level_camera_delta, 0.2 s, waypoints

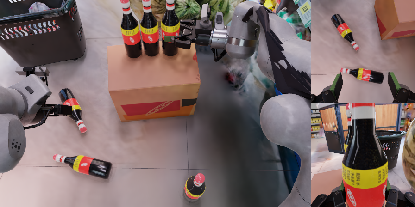R 20 610 705, -98 -1 20, 20 3 98, 65. L -345 609 353, 3 89 46, 100 -2 -2, 88. Camera 987, -4 85 52, 100 5 0

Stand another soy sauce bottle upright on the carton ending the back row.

R494506511503501499460
